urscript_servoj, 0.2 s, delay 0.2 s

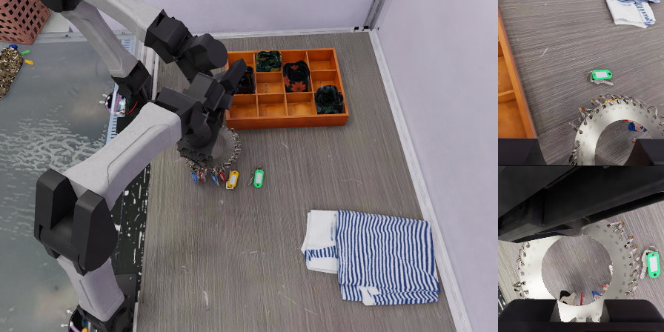R joints 58 109 94 -59 -4 -8, 200 22 107, 9 26 -96, 92 -40 -2, 11. L joints -27 70 45 -27 10 -12, 239 140 92, 45 -43 -78, -39 -88 26, 27. Camera 291 -361 832, 3 45 -89, 100 -7 0
servoj([1.0108, 1.9054, 1.6461, -1.0362, -0.0667, -0.1359]) # right
rq_move(218) # right
servoj([-0.4701, 1.2218, 0.7839, -0.4790, 0.1769, -0.2046]) # left
rq_move(163) # left

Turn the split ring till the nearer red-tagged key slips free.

servoj([1.0176, 1.9193, 1.6562, -1.0724, -0.0378, -0.1474]) # right
rq_move(215) # right
servoj([-0.4673, 1.2093, 0.8017, -0.5246, 0.0773, -0.1689]) # left
rq_move(255) # left
